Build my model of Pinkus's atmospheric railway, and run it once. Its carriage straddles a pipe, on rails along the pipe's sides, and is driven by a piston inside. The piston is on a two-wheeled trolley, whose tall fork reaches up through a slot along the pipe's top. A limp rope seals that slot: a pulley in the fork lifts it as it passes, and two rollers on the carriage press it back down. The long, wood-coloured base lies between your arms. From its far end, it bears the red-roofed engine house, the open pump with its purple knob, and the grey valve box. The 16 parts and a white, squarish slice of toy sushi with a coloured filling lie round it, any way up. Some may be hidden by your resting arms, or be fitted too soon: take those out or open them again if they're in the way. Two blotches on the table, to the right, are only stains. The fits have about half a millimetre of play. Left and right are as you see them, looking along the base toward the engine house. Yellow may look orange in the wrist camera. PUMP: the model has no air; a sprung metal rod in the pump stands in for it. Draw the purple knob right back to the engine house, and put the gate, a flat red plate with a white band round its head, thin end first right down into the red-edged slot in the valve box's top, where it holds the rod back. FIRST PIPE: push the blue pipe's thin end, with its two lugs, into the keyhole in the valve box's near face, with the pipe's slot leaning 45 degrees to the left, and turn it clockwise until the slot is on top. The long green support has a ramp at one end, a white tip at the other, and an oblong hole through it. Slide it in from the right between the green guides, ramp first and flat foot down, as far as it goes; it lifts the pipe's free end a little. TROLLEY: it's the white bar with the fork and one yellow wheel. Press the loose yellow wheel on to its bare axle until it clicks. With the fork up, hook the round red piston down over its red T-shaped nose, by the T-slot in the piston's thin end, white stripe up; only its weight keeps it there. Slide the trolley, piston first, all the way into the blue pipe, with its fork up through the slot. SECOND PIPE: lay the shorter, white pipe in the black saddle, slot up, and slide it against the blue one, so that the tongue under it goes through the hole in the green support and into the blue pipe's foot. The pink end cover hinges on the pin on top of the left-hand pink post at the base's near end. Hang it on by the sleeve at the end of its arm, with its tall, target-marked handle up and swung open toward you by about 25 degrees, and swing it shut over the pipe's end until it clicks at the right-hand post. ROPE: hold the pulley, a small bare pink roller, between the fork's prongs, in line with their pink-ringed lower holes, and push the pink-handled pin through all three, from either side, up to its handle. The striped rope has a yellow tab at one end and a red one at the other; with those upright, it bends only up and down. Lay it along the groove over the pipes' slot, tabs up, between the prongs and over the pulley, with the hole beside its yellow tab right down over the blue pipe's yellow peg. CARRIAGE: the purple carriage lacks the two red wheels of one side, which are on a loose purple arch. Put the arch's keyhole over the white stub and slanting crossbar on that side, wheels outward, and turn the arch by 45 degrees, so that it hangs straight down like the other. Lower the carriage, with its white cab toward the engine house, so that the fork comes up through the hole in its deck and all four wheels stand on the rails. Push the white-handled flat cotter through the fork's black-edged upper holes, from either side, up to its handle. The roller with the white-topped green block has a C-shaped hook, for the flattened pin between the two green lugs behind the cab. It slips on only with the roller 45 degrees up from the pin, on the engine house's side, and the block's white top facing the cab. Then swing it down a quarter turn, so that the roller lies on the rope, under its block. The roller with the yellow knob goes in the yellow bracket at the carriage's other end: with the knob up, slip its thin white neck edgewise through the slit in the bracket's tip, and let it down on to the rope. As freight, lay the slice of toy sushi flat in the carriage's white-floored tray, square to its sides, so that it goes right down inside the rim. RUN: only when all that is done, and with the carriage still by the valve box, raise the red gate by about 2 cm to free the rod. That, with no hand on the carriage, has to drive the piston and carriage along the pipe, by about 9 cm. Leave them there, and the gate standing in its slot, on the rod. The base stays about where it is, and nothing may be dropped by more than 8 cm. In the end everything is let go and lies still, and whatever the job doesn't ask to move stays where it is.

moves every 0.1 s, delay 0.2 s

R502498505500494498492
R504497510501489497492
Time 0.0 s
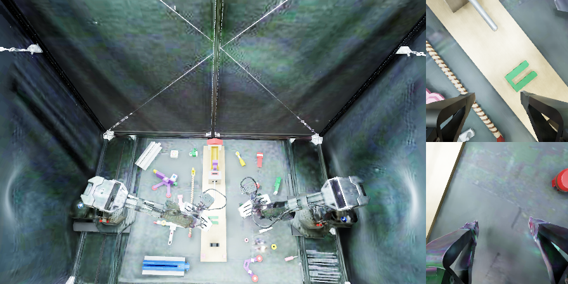C563 R546791316478589539590504543061 L492787299526594524423505563061

R503494514501488498494
R504493515501487498500
R504493515501486497500
R503493514501487498500
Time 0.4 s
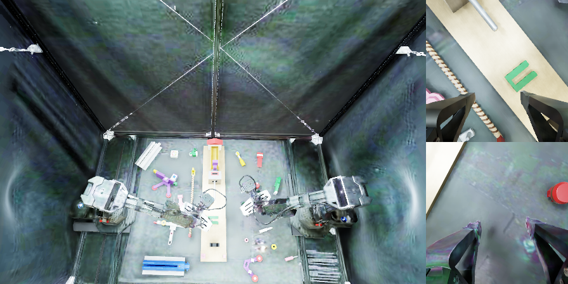C563 R548791319477590537583499556053 L492787299526594524423505563061

R503493514500488498500
R503493514500487498500
R503493514500487498500
R503493514500488498500
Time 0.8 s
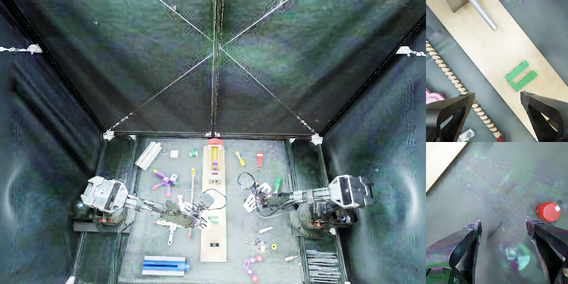C563 R549789324475591533571494570053 L492787299526594524423505563061

R504494514501487497500
R503493514501488498500
R503493514500488498500
R502492515500488498500
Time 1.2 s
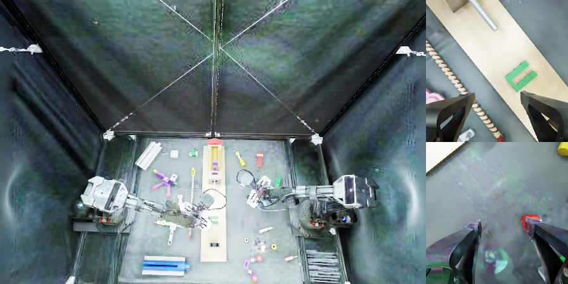C563 R552788329474592530556489582053 L492787299526594524423505563061

R501492515500489499500
R499490515501488500500
R498489516501487500500
R496488516501488500500
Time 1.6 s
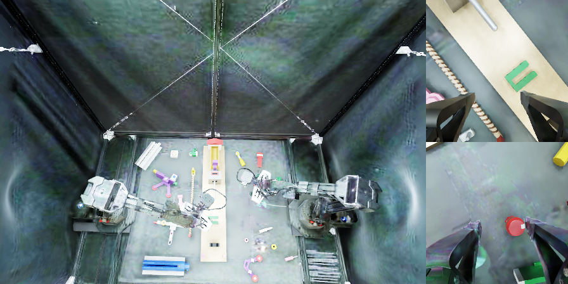C563 R555788334475594525540486591053 L492787299526594524423505563061

R497489517501489499500
R498490517501488499500
R498490516500488499500
R498492517500488499500
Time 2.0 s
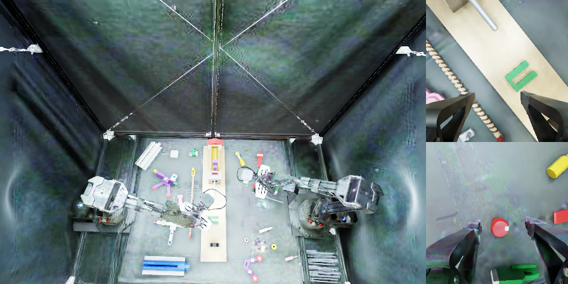C563 R556786339475594522521484596053 L492787299526594524423505563061

R498492517500488498500
R498493516501489498500
R499493517501488498500
R499494518501487498500
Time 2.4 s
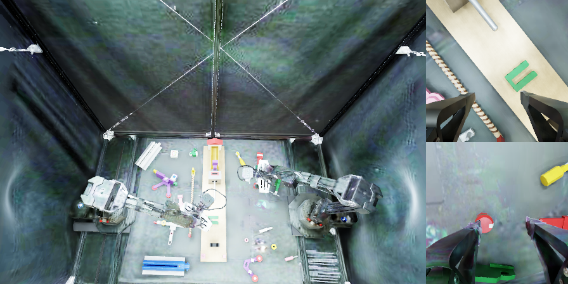C563 R558785343476596517503483598053 L492787299526594524423505563061

R499494517501488498500
R499494518501488499500
R499495518501487498500
R499495517501488498500
